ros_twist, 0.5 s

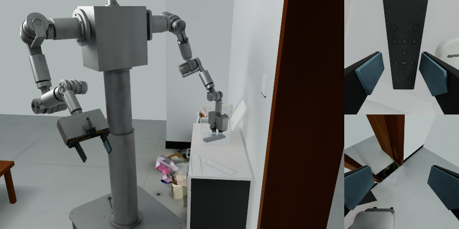R 544 -388 379, 75 2 -66, 1 -100 -1, 82. L 172 629 25, 0 0 -100, -98 18 0, 55. Base. Camera 1402 -768 845, -73 60 -34, 64 77 0

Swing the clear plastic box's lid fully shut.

right_twist: {linear: {x: 0.000, y: 0.000, z: 0.000}, angular: {x: 0.00, y: 0.00, z: 0.00}}
right_gripper: {position: 0.082}
left_twist: {linear: {x: -0.002, y: 0.000, z: 0.051}, angular: {x: 0.00, y: 0.00, z: 0.00}}
left_gripper: {position: 0.055}
cmd_vel: {linear: {x: 0.000, y: 0.000}, angular: {z: 0.000}}
